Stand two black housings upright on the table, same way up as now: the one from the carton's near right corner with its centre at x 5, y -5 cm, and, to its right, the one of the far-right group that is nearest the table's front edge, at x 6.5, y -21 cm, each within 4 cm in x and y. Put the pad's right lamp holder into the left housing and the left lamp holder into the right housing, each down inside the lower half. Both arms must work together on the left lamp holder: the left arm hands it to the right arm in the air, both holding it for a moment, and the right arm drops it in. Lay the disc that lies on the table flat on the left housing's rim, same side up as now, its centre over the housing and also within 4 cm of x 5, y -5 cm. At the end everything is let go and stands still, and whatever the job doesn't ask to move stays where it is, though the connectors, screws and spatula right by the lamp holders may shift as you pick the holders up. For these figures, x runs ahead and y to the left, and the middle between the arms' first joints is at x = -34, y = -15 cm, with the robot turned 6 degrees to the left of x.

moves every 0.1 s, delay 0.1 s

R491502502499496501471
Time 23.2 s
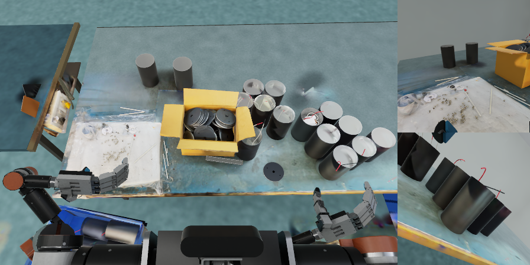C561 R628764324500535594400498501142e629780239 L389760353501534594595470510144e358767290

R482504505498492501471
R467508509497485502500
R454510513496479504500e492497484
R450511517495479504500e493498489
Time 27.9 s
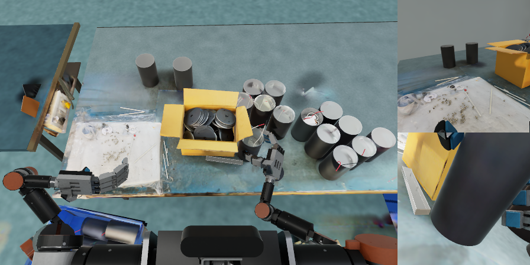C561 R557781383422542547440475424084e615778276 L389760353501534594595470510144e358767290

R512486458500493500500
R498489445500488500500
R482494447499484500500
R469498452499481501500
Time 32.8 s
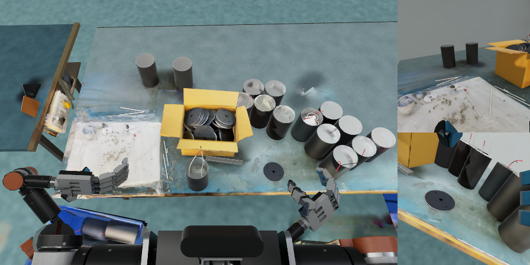C561 R606763336476560576404473491107e613781246 L389760353501534594595470510144e358767290

R557495516497528498500e489501548
R556496521497527497500e497499555
R554496524498525497500
R553499526498523498500
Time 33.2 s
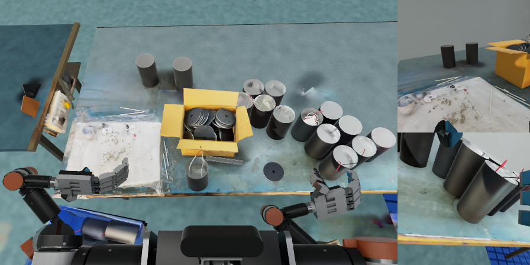C561 R629762342507564576407477528108e609781263 L389760353501534594595470510144e358767290

R540499520499516499500
R526498513499511499500
R512499506499506499500
R502499501
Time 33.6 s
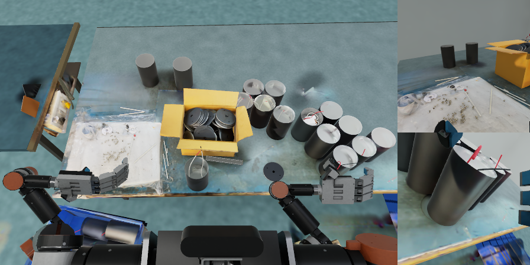C561 R644762350525566571415480549108e610778278 L389760353501534594595470510144e358767290

hold
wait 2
R501505504
R502509509
R504516516
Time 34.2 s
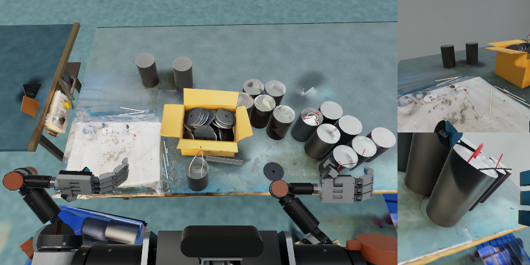C561 R644763351526566571416480549108e610778279 L389760353501534594595470510144e358767290

R505523521
R505523522
R505521522
R503514515
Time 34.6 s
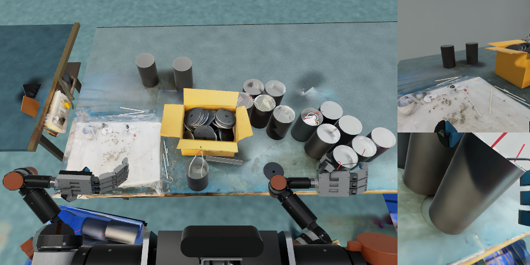C561 R647773360526565571415479549108e609776282 L389760353501534594595470510144e358767290

R502509509
R501505505
hold
hold
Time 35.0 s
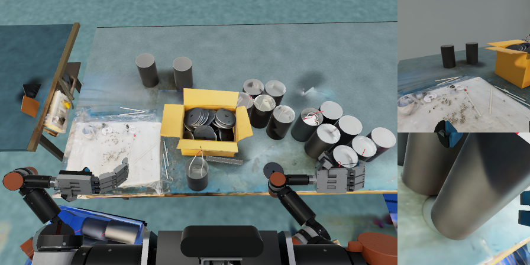C561 R647776364526566571416480550108e608775285 L389760353501534594595470510144e358767290

hold
R500500500500500500471
R500500500500500500471
hold
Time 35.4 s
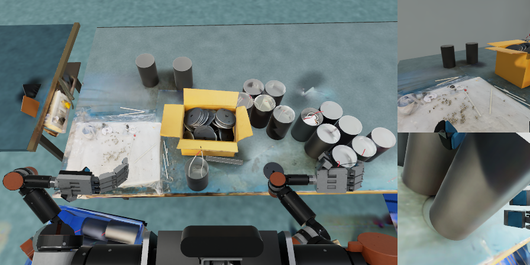C561 R647776364526566571416480549084e608775285 L389760353501534594595470510144e358767290

hold
hold
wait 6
R498496494
R496493488500499500500
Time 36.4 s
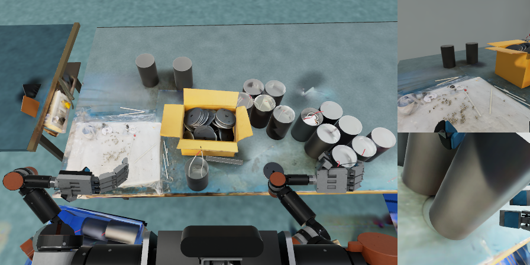C561 R647776363526566571416480550083e608775284 L389760353501534594595470510144e358767290

R482489480501493500500
R470486472501488501500
R459490471500483500500
R450492474500479500500
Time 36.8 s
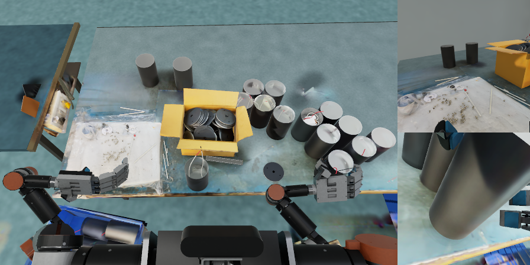C561 R637770354515566574410479537083e608779272 L389760353501534594595470510144e358767290

R445496478500478500500
R444497483500478500500e507502469
R443499489500478500500e508501480
R442499493501478500500
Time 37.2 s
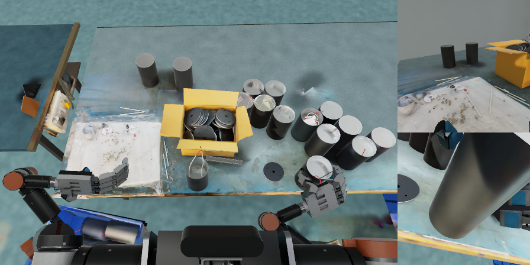C561 R612768346490566575402479505083e609781256 L389760353501534594595470510144e358767290

R442501496500479500500
R442502499500480500500
R442501499500479500500e503500505
R442501499500479500500e504500510
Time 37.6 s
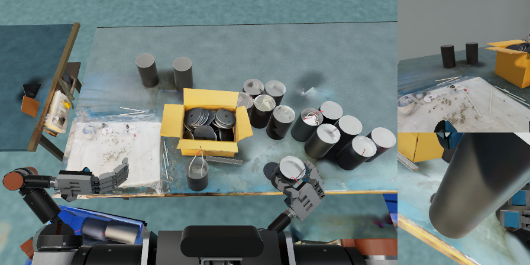C561 R586768345466565567406479473083e609781251 L389760353501534594595470510144e358767290

R441500500500479500500
R442501500500480500500
R443501500500480500500
R443501500500480500500
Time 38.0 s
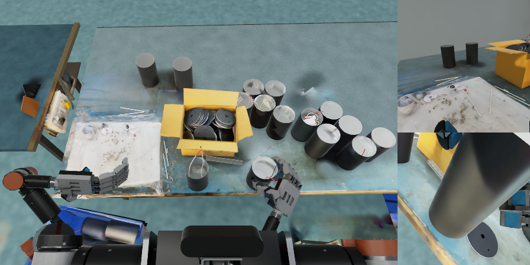C561 R560769345446566553420479444083e609781255 L389760353501534594595470510144e358767290

R454505502501485500500e497499518
R464509503501490500500e495498518
R475509504500494500500
R485509504
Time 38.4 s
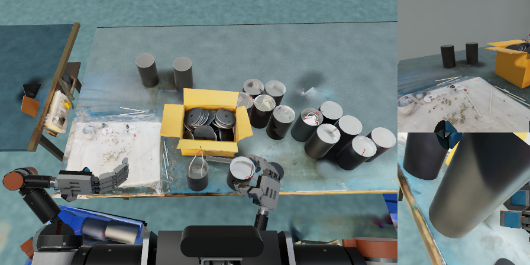C561 R541772346436565541433479429083e608780260 L389760353501534594595470510144e358767290

R491506502
R495504501
R498502501e502499508
Re503500507
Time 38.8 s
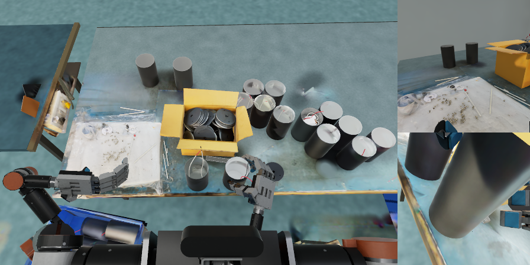C561 R537775347436565540434478428083e605780262 L389760353501534594595470510144e358767290

hold
hold
hold
R500500500500499500534 L503503507498496497460
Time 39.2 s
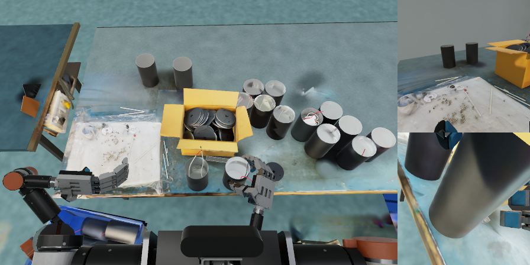C561 R537775347436565540434479428083e606780263 L389760353501534594595470510144e359768290

R500500500500499500534 L505505515496491495460
R500500500500500500512 L510509527493484491460e513513489
L515513537491478486460e524518488
R504496498 L516516538490476485484
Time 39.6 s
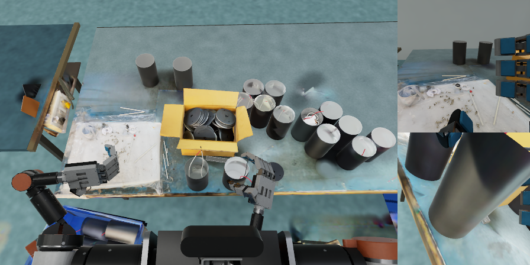C561 R537775347435565539434479428109e607780264 L393764365484545588584459537055e367772288

R508492496e509501507 L516515540490475485477
R516484493e515502507 L517515540490476485500
R522477490 L517514540490476485500
R524477490 L517514540491475485500
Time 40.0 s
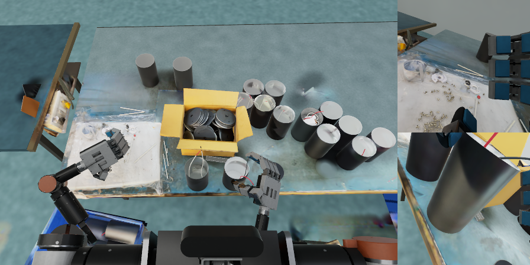C561 R542769345436566539434479428109e611780265 L399770382467562571556452568031e384778287

R524476490 L518514541491475485500
R517483492 L518516543490476485500
R510490495 L517518544490476485500
R505495498 L515522544491478486500
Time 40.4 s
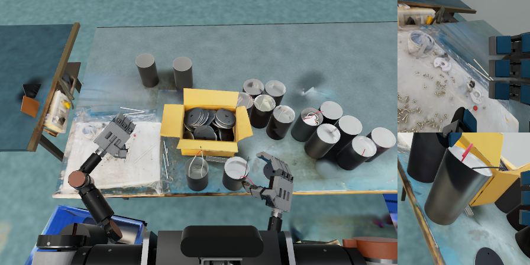C561 R551760340435565539434479428110e617781263 L406779403460582540507459591032e410775291

L513525545492480487500
L511526542493483488500e516482518
L509526538494485490500e503485519
L505520527496491494500
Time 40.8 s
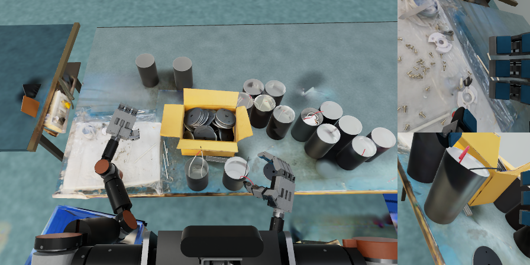C561 R552760340435565539434479428110e617781263 L409791422466592519474471592033e422768299

L505512517498495495500
L501506509499497498500
L502500502e494502500
Le494504498
